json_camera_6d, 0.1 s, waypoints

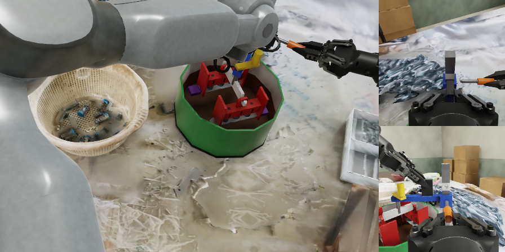R 239 -174 998, -91 -29 30, 41 -72 56, 16. L 141 -196 951, 21 -17 96, 90 41 -13, 14. Camera 851, 14 -56 -82
{"right": {"position": [0.239, -0.174, 0.998], "rotation": [-0.052, -0.632, -0.773, 0.412, -0.718, 0.560], "gripper": 0.016}, "left": {"position": [0.141, -0.196, 0.951], "rotation": [0.374, -0.896, -0.241, 0.902, 0.411, -0.129], "gripper": 0.014}}

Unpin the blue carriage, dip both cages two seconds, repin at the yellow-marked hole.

{"right": {"position": [0.238, -0.169, 1.004], "rotation": [-0.059, -0.627, -0.777, 0.405, -0.726, 0.555], "gripper": 0.000}, "left": {"position": [0.139, -0.189, 0.963], "rotation": [0.383, -0.890, -0.246, 0.898, 0.421, -0.127], "gripper": 0.000}}
